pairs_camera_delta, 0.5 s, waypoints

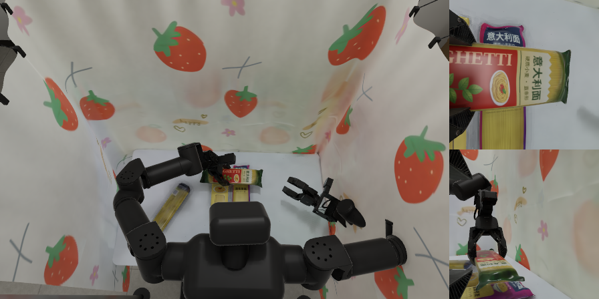R 262 149 1223, -84 -47 25, 0 48 88, 108. L 22 140 1356, 50 44 75, -4 87 -49, 74. Camera 1333, 1 -48 -88

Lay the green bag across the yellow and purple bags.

R: position x=+0 y=+0 z=+0 rotation rx=+0.0 ry=-0.1 rz=+0.3 grip=-1 | L: position x=-4 y=+10 z=+28 rotation rx=+0.4 ry=-0.1 rz=+0.0 grip=-17
